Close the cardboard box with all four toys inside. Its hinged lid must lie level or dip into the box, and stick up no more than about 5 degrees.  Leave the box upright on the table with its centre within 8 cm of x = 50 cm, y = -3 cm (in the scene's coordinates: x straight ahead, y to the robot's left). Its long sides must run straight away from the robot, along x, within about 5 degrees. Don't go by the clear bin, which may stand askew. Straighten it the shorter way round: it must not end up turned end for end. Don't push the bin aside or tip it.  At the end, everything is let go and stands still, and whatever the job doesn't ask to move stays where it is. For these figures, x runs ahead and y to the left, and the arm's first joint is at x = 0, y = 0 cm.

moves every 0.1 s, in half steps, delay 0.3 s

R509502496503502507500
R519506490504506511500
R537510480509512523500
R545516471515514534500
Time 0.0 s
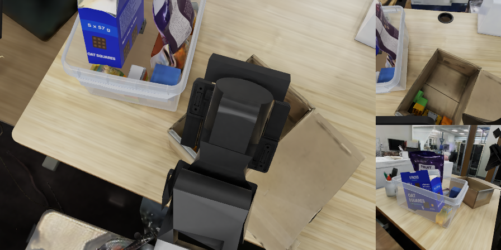C571 R516639297524570568595498469075

R548526468519516543500
R540538468518512547500
R533542473519510552500
R532538475523508550500
R534536477525510551500
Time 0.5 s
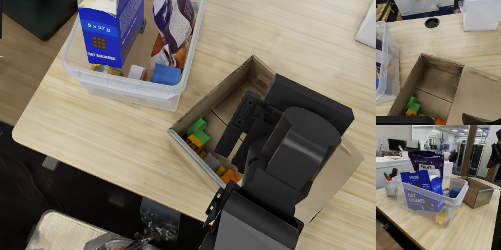C571 R529638291525566571589514456075

R535540479527510551500
R539542482529510552500
R541546483529510554500
R543546481531510552500
R543542481534510551500
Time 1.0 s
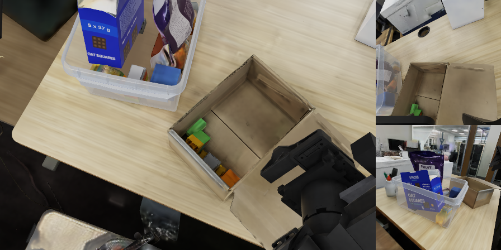C571 R541640283520559578575542449075

R546540480536512549500
R548536480536512547500
R548540478537512545500
R548542476539512546500
R540560476537508543500
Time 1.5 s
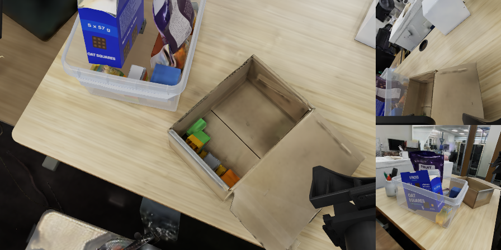C571 R553645277518548586556566451075

R534574477538502541500
R518570484531498534500
R498576500526496529500
R483572513523494524500
R480560516518494519500
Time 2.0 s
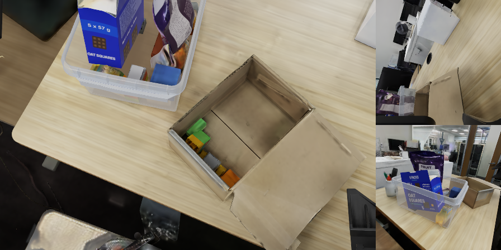C571 R565654270519532593532588464075

R474544525513496515500
R466526531508496510500
R461520536506496508500
R464518531503498507500
R470514522501500506500
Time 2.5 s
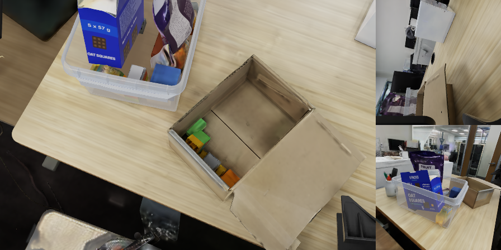C571 R564663271516523596523594474075

R480510514
R483510513
R481514512499504506500
R477518513499504506500
R474518515498502508500
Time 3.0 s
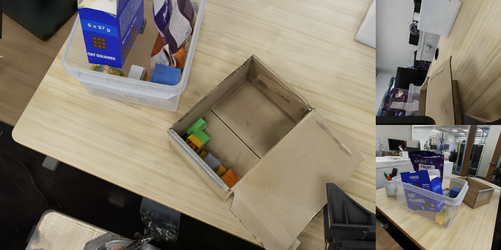C571 R560664276513520597523595477075

R478516514497502505500
R484514509497504505500
R487514503497504505500
R487518501496504507500
R487518501496502507500
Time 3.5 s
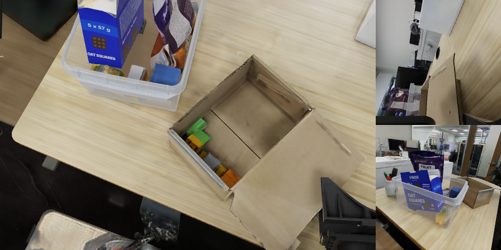C571 R558664279513520597523595478075

R485518501496502507500
R488516499498502508500
R492510500
R498504500
hold
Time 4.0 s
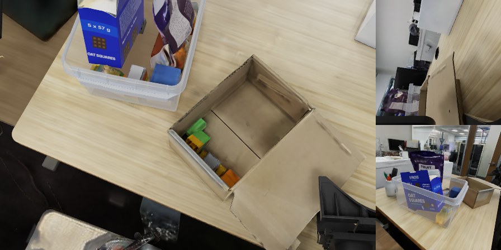C571 R557665279514521597522595477075

hold
hold
R500486500500500498460
R500472500500500498460
R500450500497500497460
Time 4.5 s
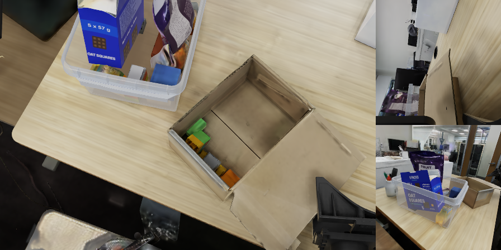C571 R556666279514521597519595476075

R500432500493498496462
R499428506482498488484
R494438509472498477495
R488460509463500473500
R484470509457500472500
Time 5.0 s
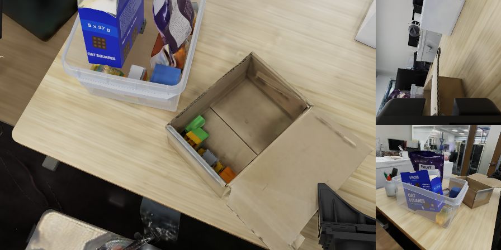C571 R556658279515522597523594475004

R489474514454498469500
R492474519454496467499
R498478526455492465499
R502480529455490463499
R509484535455488463499
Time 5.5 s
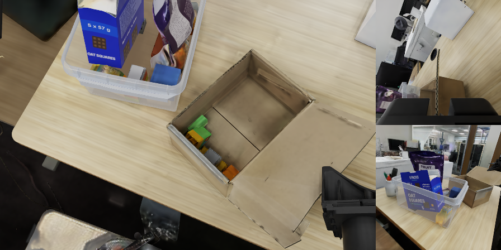C571 R554646285519537591541581459002

R516492538455486463499
R522504540455486465499
R522510538457484464499
R520508537457482462499
R518506539460482458499
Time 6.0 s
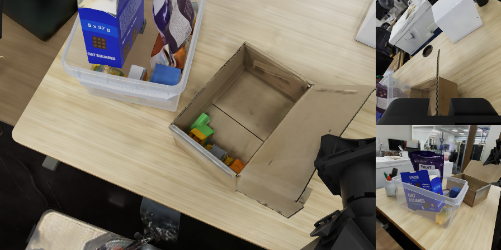C571 R552638295522551583564557448002

R515506540463480457499
R513508540463480455499
R514510538466480453499
R514510538466480451499
R512512536466480449499
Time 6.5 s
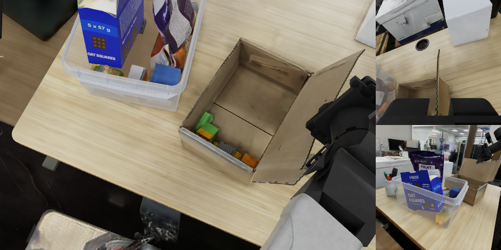C571 R552636306525561575581529449002

R512510536469482448499
R509514533469484446499
R509514531473484449499
R515512524479488458499
R518518519482492463499
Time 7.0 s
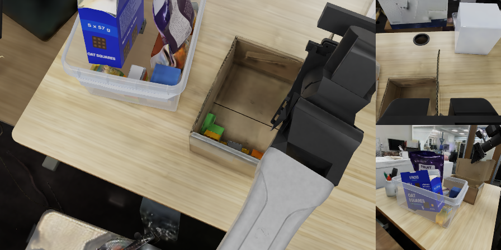C571 R548637315533564569591497459002

R521524517483496465499
R517526516483496467499
R511522515484496470499
R511516513489498475499
R510518510489498477499
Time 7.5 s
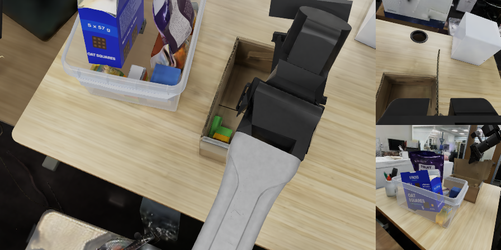C571 R546638319542563566591474467002

R508516508489500477499
R505516505489500477499
R506514501489500483499
R509510498492500488499
R512510494494500492499
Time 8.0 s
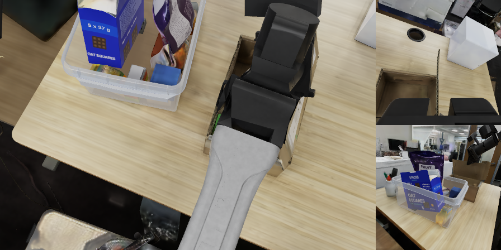C571 R545640322549560564587461470002

R513510495493500494499
R512508494493498494499
R510508494493498496499
R510508494493498496499
R507508495495500497499
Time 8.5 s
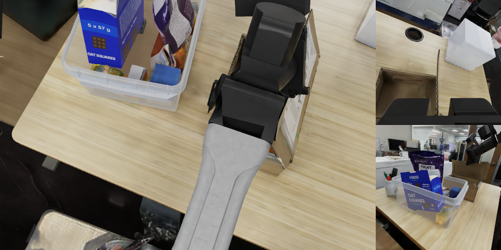C571 R544640322551558563585457471002

R505508497
R505508497
R502506498
R502506498
R502506498
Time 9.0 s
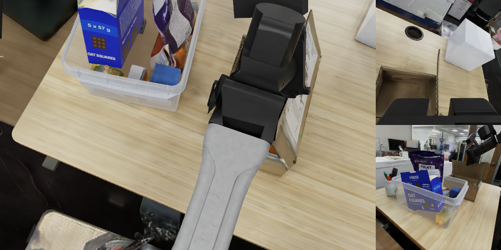C571 R545641322552558563585454473002

R502504498
R502504498
R502504498
R502504498
R502504500
R500504500
hold
R500504500
hold
R500504500500500502540
R500504500500500502540
R500504500500500502540
R495504503500498502530
R493504505500496502511
R493504505500496502506
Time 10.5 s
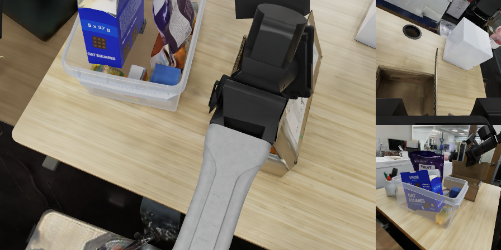C571 R546641321553558562584453472040

R493504505
R493504505
R495502503
R495502503
R484508507502498509500
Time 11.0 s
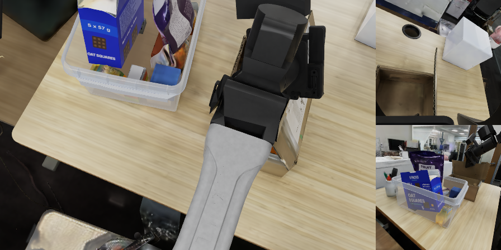C571 R546641321553558561584453472059

R473512510505498515500
R456522515509500531500
R436530520513500542500
R425536524517500551500
R419538525518500555500
R423544522518500557500
R428546520518500557500
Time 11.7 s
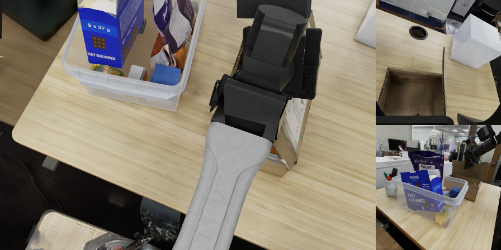C571 R542644323546562564589464470059

R434548522520500558500
R445546524524502557500
R457542525525502551500
R471538526527504545500
R482524527525504532500
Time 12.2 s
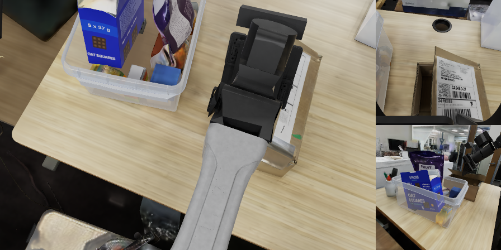C571 R529656325525569568595496469059

R488512528525502524500
R492478527520502511500
R496452520514502501500
R497414505510502492500
R498382489508502483500
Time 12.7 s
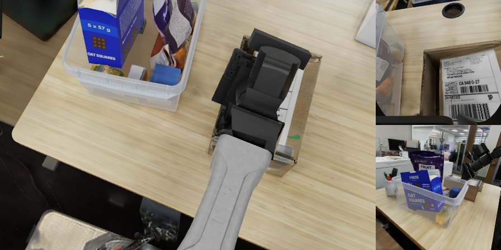C571 R524667325510569572593520468059

R496360464505502477500
R492348437503502470500
R494362429503502470500
R497382434502504474500
R502422453500504482500
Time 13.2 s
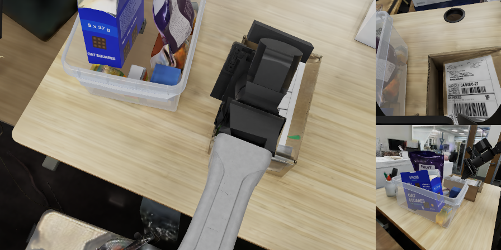C571 R523659324512569572593517468059

R503452470499504487500
R502464482500504492500
R501462488504502493500
R502458492506502491500
R501456496508502492500
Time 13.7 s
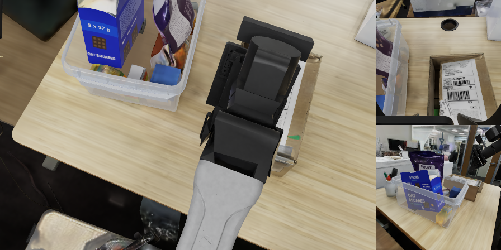C571 R523646316518568571595508469059

R500458498508502492500
R500464498508502494500
R500476498505502497500
R500492498
R500504498
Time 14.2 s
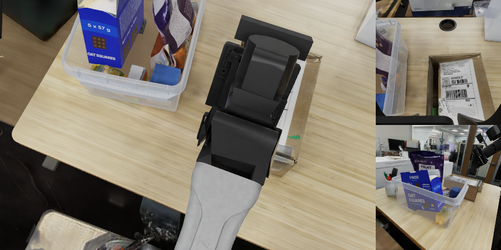C571 R523643315520568571595505468059

R500508498
R500508500
R500506502
R500506502
R500506502
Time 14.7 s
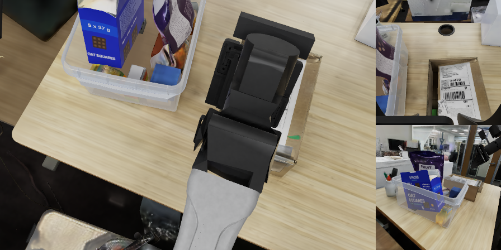C571 R523641315522566572594504468059

R500504502
R500506502
R500504502
R500504502
R500504502
R500504502
R502504502
R502504502
R500504502
R500504502
R500504502
R500504502
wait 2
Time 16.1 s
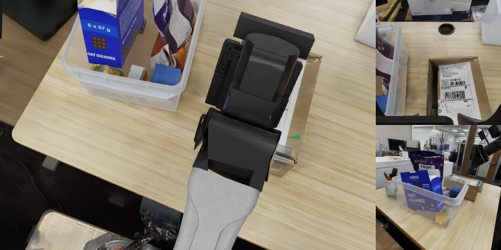C571 R523641315522566572594504467059

done
